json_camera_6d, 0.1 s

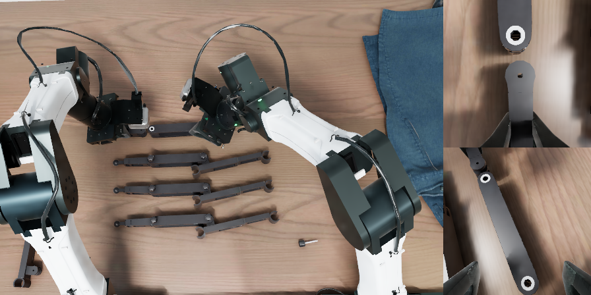R -47 -57 917, -65 10 76, 33 -86 39, 59. L -216 -34 952, 36 31 88, 4 94 -35, 13. Camera 907, -2 -34 -94
{"right": {"position": [-0.047, -0.057, 0.917], "rotation": [-0.686, -0.507, -0.522, 0.332, -0.856, 0.395], "gripper": 0.059}, "left": {"position": [-0.216, -0.034, 0.952], "rotation": [0.931, -0.165, -0.327, 0.043, 0.936, -0.349], "gripper": 0.013}}

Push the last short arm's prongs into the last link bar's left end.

{"right": {"position": [-0.053, -0.062, 0.913], "rotation": [-0.672, -0.389, -0.630, 0.153, -0.906, 0.395], "gripper": 0.059}, "left": {"position": [-0.216, -0.034, 0.952], "rotation": [0.931, -0.165, -0.327, 0.043, 0.936, -0.349], "gripper": 0.000}}
